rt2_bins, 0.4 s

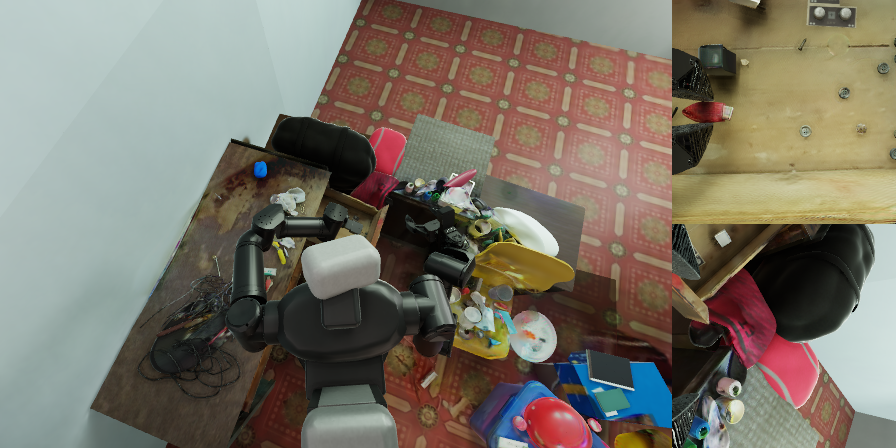R 381 -332 122, 78 23 -58, 29 -96 1, 92. L 406 28 -126, 6 14 -99, -89 45 1, 18. Camera 4 3 1162, 31 -1 -95, -7 -100 -1

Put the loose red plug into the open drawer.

0 128 128 128 128 128 128 0 128 131 109 129 127 128 168
